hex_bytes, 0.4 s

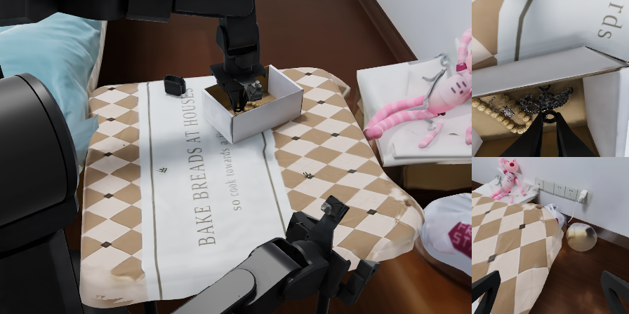R 173 694 598, 71 39 58, 63 -1 -77, 99. L 2 717 1013, -1 100 -1, -94 -1 -35, 13. Camera 764, 0 65 76, 100 0 0

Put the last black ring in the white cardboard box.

8008008008008008000247F87FB87E7F2814817C09
